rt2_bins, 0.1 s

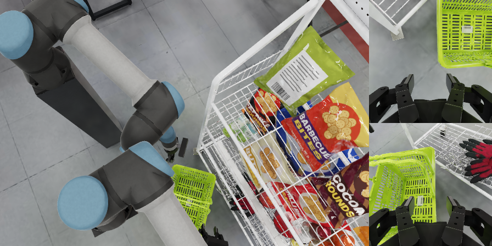R 254 -510 308, 32 58 -75, 71 -67 -21, 53. L 274 -105 274, 0 -17 -99, -68 -72 13, 53. Camera 197 -365 1726, 14 26 -96, 88 -47 0

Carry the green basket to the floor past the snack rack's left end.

0 128 126 123 128 128 128 96 131 123 127 128 128 128 96
